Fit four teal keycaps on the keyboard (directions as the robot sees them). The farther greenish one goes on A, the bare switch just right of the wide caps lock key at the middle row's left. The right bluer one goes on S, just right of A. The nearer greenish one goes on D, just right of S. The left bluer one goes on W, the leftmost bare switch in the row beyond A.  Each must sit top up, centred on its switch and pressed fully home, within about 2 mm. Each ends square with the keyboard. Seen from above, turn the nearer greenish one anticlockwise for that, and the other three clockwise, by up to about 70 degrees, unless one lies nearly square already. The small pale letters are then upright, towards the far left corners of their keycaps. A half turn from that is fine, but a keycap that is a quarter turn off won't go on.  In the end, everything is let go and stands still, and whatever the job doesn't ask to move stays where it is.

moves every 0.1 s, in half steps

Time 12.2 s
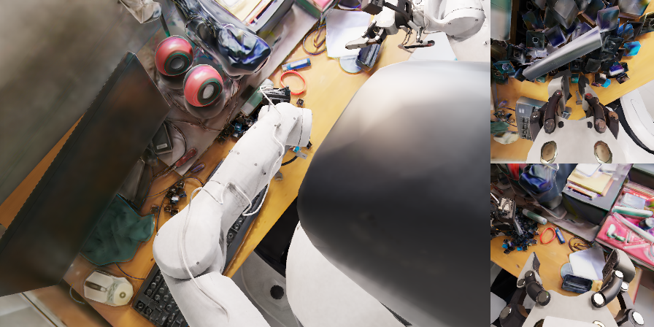C581 R560712371420557518522499598121e642682288 L520752306501600507600500491013e478662241

L500500500500500500495
L500500500500500500495
L500500500500500500505
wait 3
L500496500
L500492500
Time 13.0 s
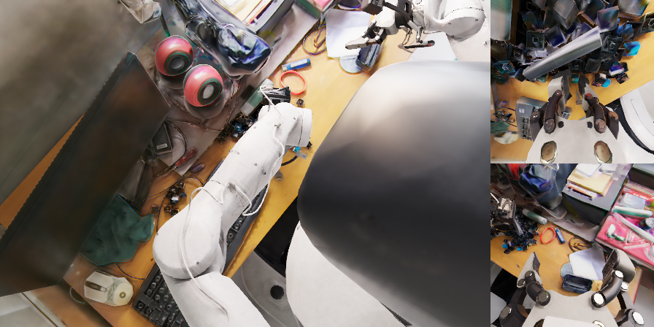C581 R560712371420557518522499598121e642682288 L521752306501600507600500491013e477661241

L500482500
L497476500
L496460498
L495448494
L487426482500492500500
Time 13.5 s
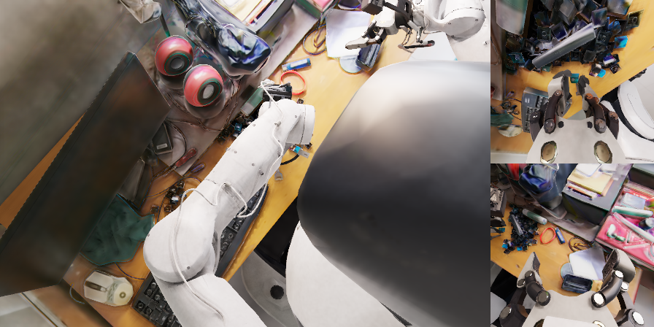C581 R560712371420557518522499598121e642682288 L520742305501600507600500492013e474657239

L477412470500486500500
L463412453502478499500
L454418437502472499500
L447432422500470500500
L446440417500468500500e438454424
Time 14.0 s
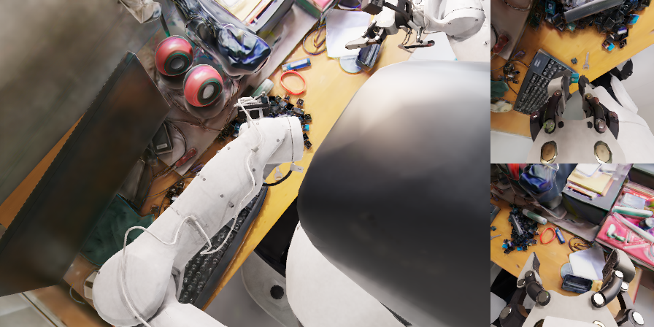C581 R560712371420557518522499598121e642682288 L510723289499600507599500516013e460646227

L444452412500464500500e444456412
L429458410501462504500
L462476446501478502500
L450478448501476507500e496352474
L438478440499472508500e497386456
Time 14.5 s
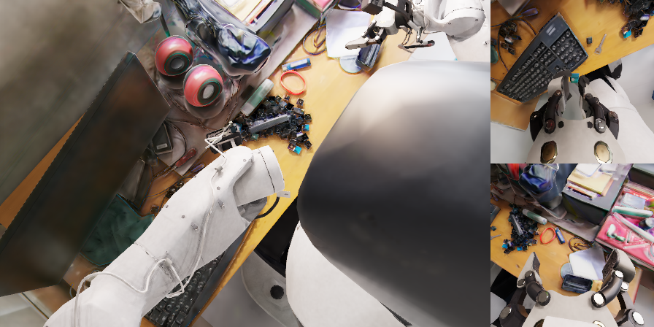C581 R560712371420557518522499598121e642682288 L502717275501600507593497536013e453624216

L453484453501482507500
L474490472500490503500
L493496485e502482490
L496498495e504484499
hold
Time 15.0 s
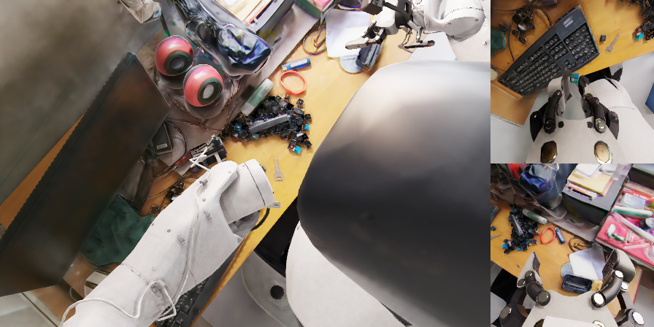C581 R560712371420557518522499598121e642682288 L495714269497600506589500545013e452615210

hold
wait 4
L497504497e500498500
L490512488e500494497
L481526474496500501500e500488494
L468538459493498501500e501484492
